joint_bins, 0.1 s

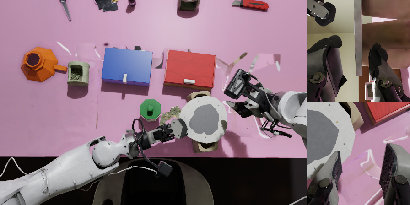R joints -77 -32 76 -115 -30 -29 63, 386 -225 165, 32 51 -80, 85 -53 0, 45. L joints 65 -63 -16 -81 153 31 9, 298 -84 97, 34 -94 0, 0 -1 -100, 27. Camera 229 3 925, 17 0 -98, 2 -100 0

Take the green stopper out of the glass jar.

131 123 123 127 124 134 131 95 131 132 127 123 126 128 126 59
